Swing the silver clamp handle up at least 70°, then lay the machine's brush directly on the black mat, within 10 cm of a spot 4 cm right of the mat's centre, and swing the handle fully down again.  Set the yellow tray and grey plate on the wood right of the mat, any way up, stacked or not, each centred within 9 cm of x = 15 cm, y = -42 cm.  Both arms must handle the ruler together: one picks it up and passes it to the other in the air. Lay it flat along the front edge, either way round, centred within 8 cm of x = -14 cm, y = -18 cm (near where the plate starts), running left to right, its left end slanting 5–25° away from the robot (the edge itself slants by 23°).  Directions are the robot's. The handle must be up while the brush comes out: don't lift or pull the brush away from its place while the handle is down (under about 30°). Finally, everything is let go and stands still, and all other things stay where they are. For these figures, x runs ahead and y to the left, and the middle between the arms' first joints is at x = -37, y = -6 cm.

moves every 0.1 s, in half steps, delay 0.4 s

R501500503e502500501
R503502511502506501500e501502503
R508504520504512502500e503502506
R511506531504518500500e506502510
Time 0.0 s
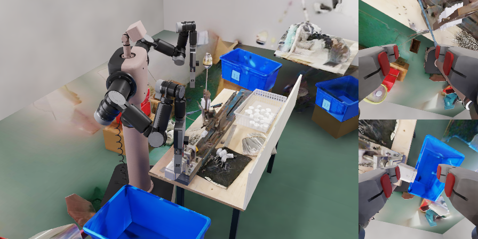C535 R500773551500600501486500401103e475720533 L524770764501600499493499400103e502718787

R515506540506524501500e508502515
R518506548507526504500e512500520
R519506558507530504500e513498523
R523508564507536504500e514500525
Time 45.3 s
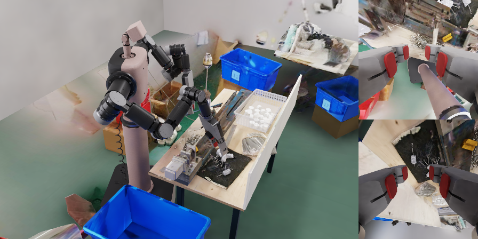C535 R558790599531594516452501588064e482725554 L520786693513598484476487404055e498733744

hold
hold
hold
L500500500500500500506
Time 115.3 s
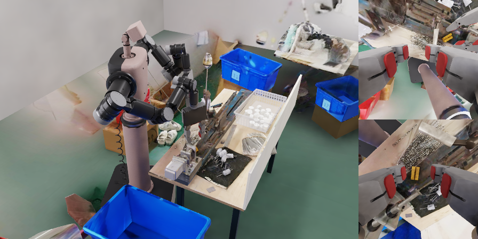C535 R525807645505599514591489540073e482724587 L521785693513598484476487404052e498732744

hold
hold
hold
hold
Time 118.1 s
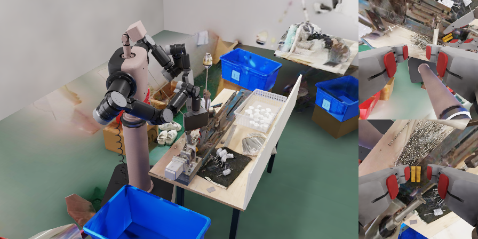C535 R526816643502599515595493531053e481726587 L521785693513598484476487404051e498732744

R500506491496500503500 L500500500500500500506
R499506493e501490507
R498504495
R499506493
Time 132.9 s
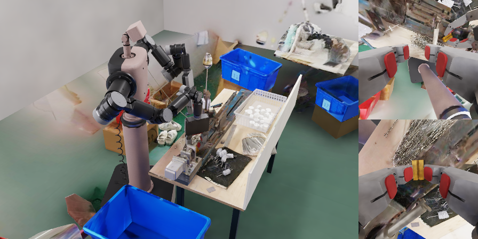C535 R526823640500599512595497530021e481726588 L521785693513598484476488404056e498732744

hold
hold
hold
L500500500500500500506
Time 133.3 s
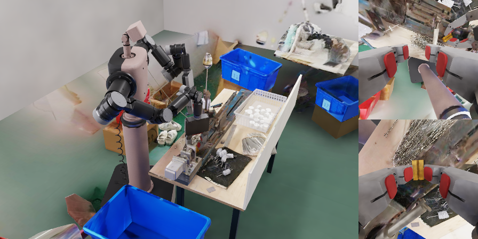C535 R526823640499599512595497530021e481726588 L521785693513598484476488404053e498732744

hold
hold
hold
hold
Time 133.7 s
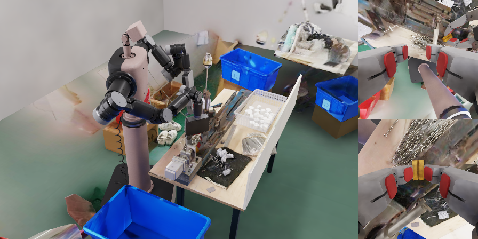C535 R526823640499599512595497530021e481726588 L521785693513598484476488404051e498732744

L500500500500500500505
hold
L500500500500500500506
hold
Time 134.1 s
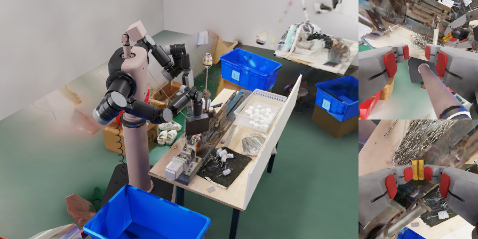C535 R526823640499599512595497530021e481726588 L521785693513598484476488404056e498732744

hold
hold
hold
L500500500500500500506
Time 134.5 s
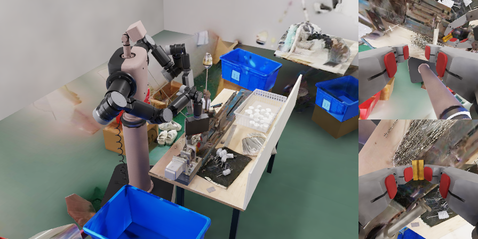C535 R526823640499599512595497530021e481726588 L521785693513598484476488404054e498732744

hold
hold
hold
hold
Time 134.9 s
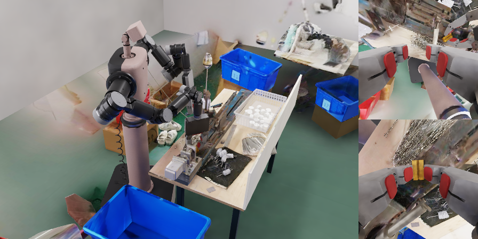C535 R526823640499599512595497530021e481726588 L521785693513598484476488404052e498732744

L500500500500500500506
hold
R500490500
R502480501
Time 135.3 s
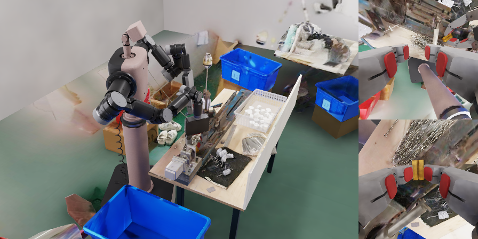C535 R526823640499599512595497530021e481726588 L521785693513598484476488404056e498732744

R501472519505500496500
R503466538509500491500 L500500500500500500506
R507440526509498496500
R511412506
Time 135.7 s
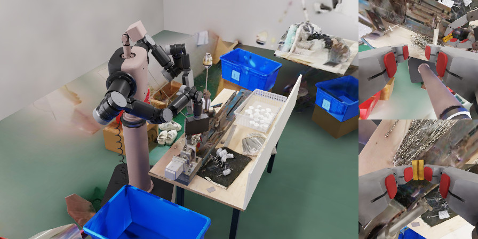C535 R526822639499599512595497530021e481726588 L521785693513598484476488404051e498732744

R519398499504500497500
R518396496
R512440495
R505482498e507484490
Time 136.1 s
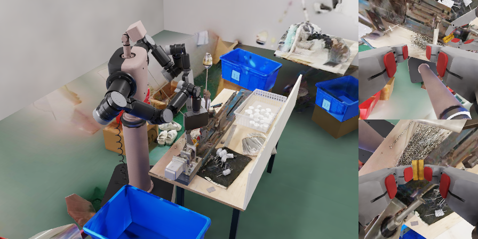C535 R527809643502599517595493529021e482723587 L521785693513598484476488404053e498732744

Re503496490 L501500498500500500505
hold
hold
hold
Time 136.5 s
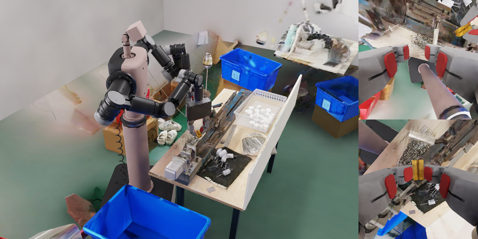C535 R528796644502598519595492530021e484715587 L521785693513598484476488404056e498732744

hold
L500500500500500500506
hold
L500500500500500500505
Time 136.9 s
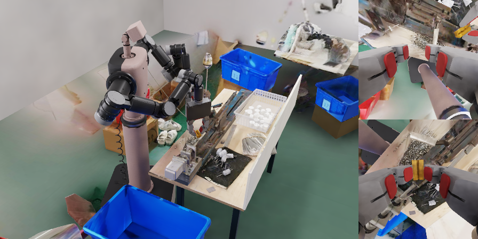C535 R529796644503598519595492530021e484715586 L521785693513598484476488404050e498732744

hold
hold
hold
hold
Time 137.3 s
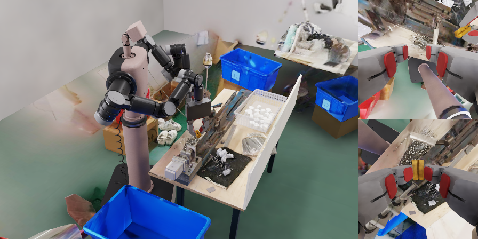C535 R529796644503598519595492530021e484715586 L521785693513598484476488404052e498732744

L500500500500500500506
hold
hold
hold
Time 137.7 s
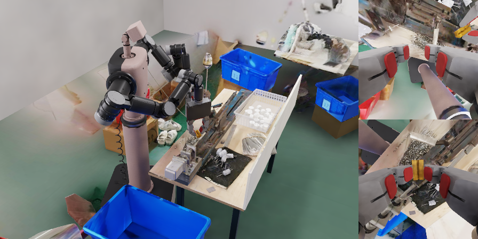C535 R529796644503598519595492530021e484715586 L521785693513598484476488404056e498732744

hold
L500500500500500500505
hold
L500498500500500500505
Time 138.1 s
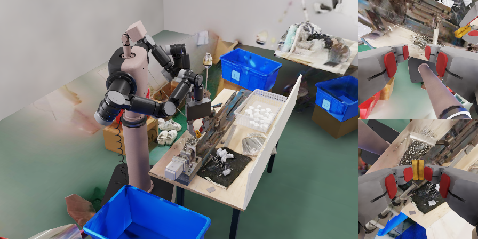C535 R529796644503598519595492530021e484715586 L521785693513598484476488404052e498732744

hold
hold
hold
hold
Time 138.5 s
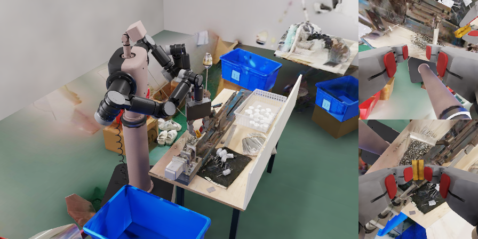C535 R529796644503598519595492530021e484715586 L521785693513598484476488404051e498732744

L500500500500500500507
hold
hold
hold
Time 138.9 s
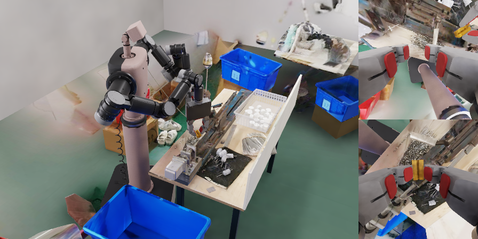C535 R529796644503598519595492530021e484715586 L521785693513598484476487404056e498732744

hold
L500500500500500500506
hold
hold
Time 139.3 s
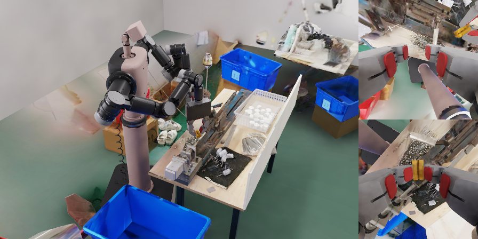C535 R529796644503598519595492530021e484715586 L521785693513598484476487404051e498732744

hold
hold
L500500500500500500505
hold
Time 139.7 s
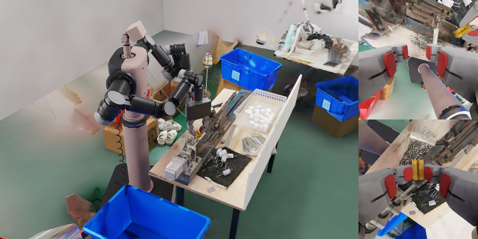C535 R529796644503598519595492530021e484715586 L521785693513598484476488404053e498732744

L500500500500500500505
R532504494506506494500e503510481
R599506480515518481500e508522443
R642502458519524472500e507528413
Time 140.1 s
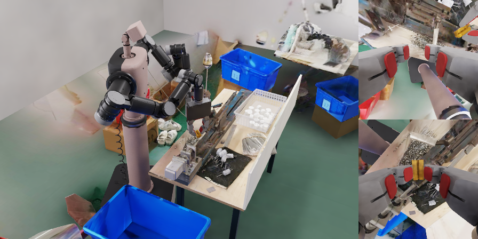C535 R529796644503598519595492530021e485715585 L521785693513598484476488404056e498732744

R616498453515518476500e504520428
R548498473506508489500e500510466 L500500500500500500507
R509500491
hold
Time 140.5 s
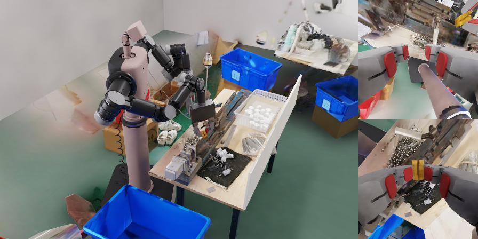C535 R546796641517595527596478518021e485718579 L521785693513598484476488404049e498732744

hold
hold
L500500500500500500506
hold
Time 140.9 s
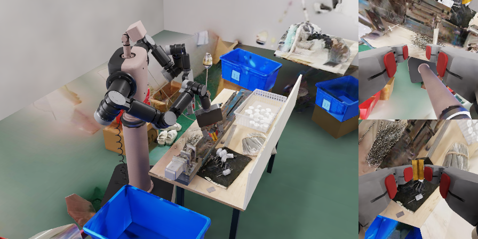C535 R553796636523593528595472514021e486720571 L521785693513598484476488404053e498732744

L500500500500500500505
hold
hold
hold
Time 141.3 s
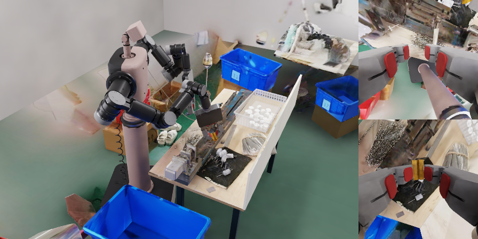C535 R553796636523593528595472514021e486720571 L521785693513598484476488404056e498732744

hold
L500500500500500500507
hold
hold
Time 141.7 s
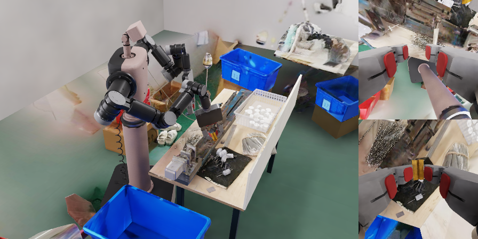C535 R553796636523593528595472514021e486720571 L521785693513598484476488404049e498732744

hold
hold
R510516469501508503500e498506487 L500500500500500500506
R532554384500530509500e494522452
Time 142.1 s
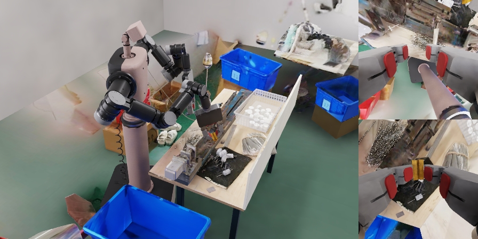C535 R553796636523593529595472514021e486720571 L521785693513598484476488404053e498732744

R544596279499554515500e483538412
R533618203493570517500e469546387
R512572310494542511500e477526431
R494562311494540508500e473520436 L500500500500500500505
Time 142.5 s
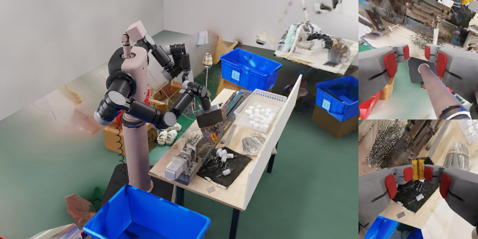C535 R556800628522594527597475506021e484722566 L521785693513598484476488404055e498732744

R484566270494550508500e463522420
R474554301491540509500e468514436 L500500500500500500505
R487520423496516503500e488504476
R499504486
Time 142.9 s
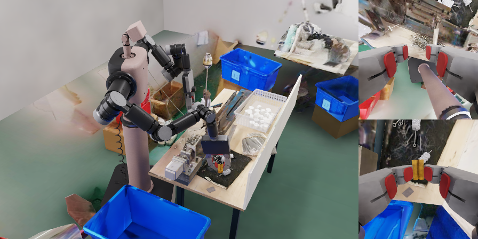C535 R561818582523596516594483470021e480728550 L521785693513598484476488404050e498732744

hold
hold
L500500500500500500507
hold
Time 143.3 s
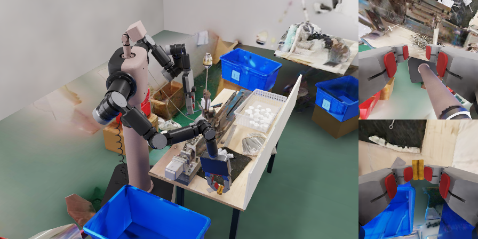C535 R557825555522597507587484454021e476731541 L521785693513598484476488404054e498732744

hold
hold
hold
L500500500500500500506
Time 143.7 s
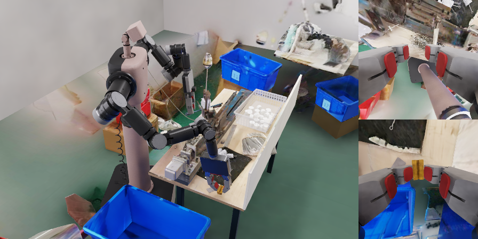C535 R557825555522597507587484454021e476731541 L521785693513598484476488404056e498732744

hold
hold
hold
hold
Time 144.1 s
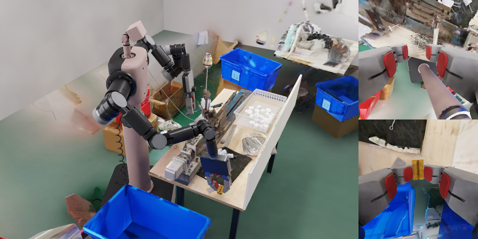C535 R557825555522597507587484454021e476731541 L521785693513598484476488404049e498732744

R500506500
R500510500
R499512502 L500500500500500500506
R500512500
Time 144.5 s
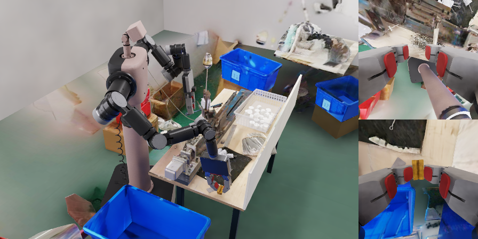C535 R557825555522597507587484454021e475731541 L521785693513598484476488404055e498732744

R498510499
R498508499
R500508500
R500506500 L500500500500500500506
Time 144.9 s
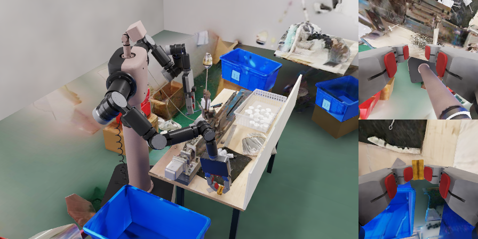C535 R557827555522597508587484453021e475731542 L521785693513598484476488404055e498732744

R499506502
R500506500
R500506500
R500506500
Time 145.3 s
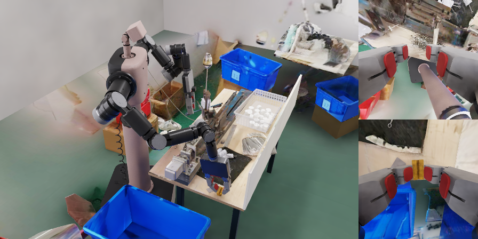C535 R557829555522597508587485453021e475732542 L521785693513598484476488404049e498732744

R500506500 L500500500500500500506
R498506499
R500504500
R500504500
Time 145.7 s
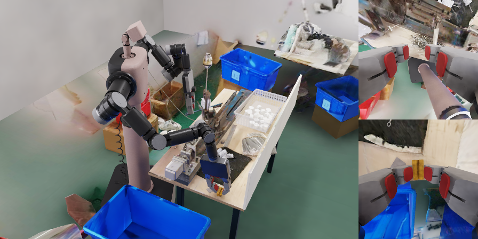C535 R557830556522597508587485453021e475732542 L521785693513598484476488404055e498732744

R500506500
R500506500
R500504500
R498504499 L500500500500500500506
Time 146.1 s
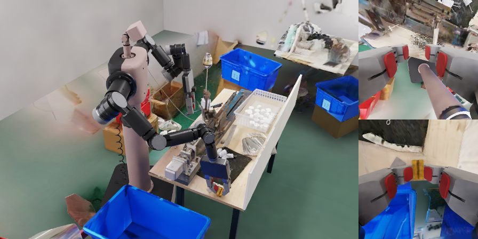C535 R557831555522597508587485453021e475733542 L521785693513598484476488404054e498732744

R497504501
L500500500500500500505
hold
hold
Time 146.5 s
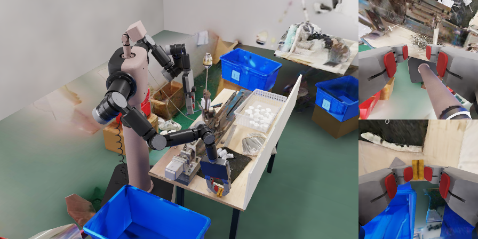C535 R557832555522597508587485453021e475733542 L521785693513598484476488404048e498732744

hold
hold
L500500500500500500507
hold
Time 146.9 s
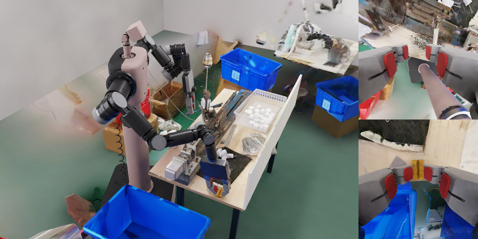C535 R557832555521597508587485453021e475733542 L521785693513598484476488404054e498732744

hold
hold
hold
R502500501499498502520 L500500500500500500505
